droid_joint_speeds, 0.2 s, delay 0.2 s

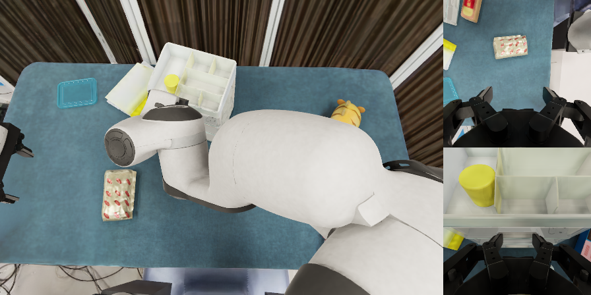R joints 15 28 28 -113 -76 136 68, 548 137 151, 61 -16 -78, -25 -97 0, 53. L joints 11 -38 15 -151 10 112 62, 303 413 315, -1 0 -100, -100 -3 1, 85. Camera 192 -7 846, 36 4 -93, 9 -100 0

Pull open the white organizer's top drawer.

[0.02, -0.06, 0.04, -0.09, 0.00, -0.02, 0.07, 0.37, 0.00, 0.00, 0.00, 0.00, 0.00, 0.00, 0.00, 0.00]
